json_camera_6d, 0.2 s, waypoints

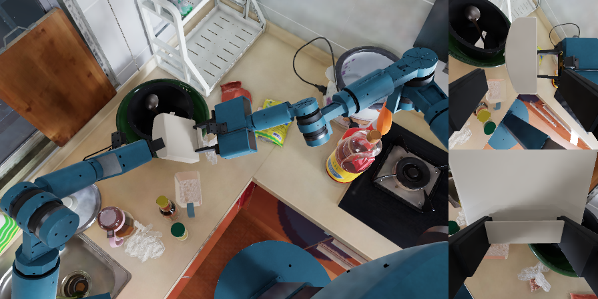R -66 -29 869, -84 23 50, -11 -96 24, 60. L -180 -4 744, 43 -27 86, 84 -23 -50, 71. Camera 1074, 0 -38 -92
{"right": {"position": [-0.066, -0.029, 0.869], "rotation": [-0.535, -0.148, -0.832, -0.115, -0.963, 0.245], "gripper": 0.060}, "left": {"position": [-0.180, -0.004, 0.744], "rotation": [-0.333, -0.934, -0.129, 0.837, -0.230, -0.497], "gripper": 0.071}}

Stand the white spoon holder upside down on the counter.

{"right": {"position": [-0.065, -0.028, 0.868], "rotation": [-0.534, -0.141, -0.834, -0.121, -0.963, 0.240], "gripper": 0.053}, "left": {"position": [-0.180, -0.004, 0.744], "rotation": [-0.333, -0.934, -0.129, 0.837, -0.230, -0.497], "gripper": 0.072}}
